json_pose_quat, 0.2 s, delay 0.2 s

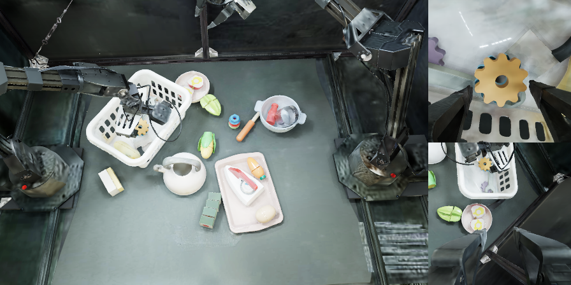R 290 -8 308, -11 60 -79, 58 69 44, 33. L 149 216 38, 3 5 -100, -97 24 -2, 59. Camera -317 -25 862, 44 0 -90, -3 -100 -2
{"right": {"position": [0.290, -0.008, 0.308], "rotation": [0.145, -0.272, -0.907, -0.286], "gripper": 0.033}, "left": {"position": [0.149, 0.216, 0.038], "rotation": [0.029, -0.617, 0.786, 0.009], "gripper": 0.059}}

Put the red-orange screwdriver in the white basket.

{"left": {"position": [0.149, 0.217, 0.049], "rotation": [0.031, -0.617, 0.786, 0.011]}}
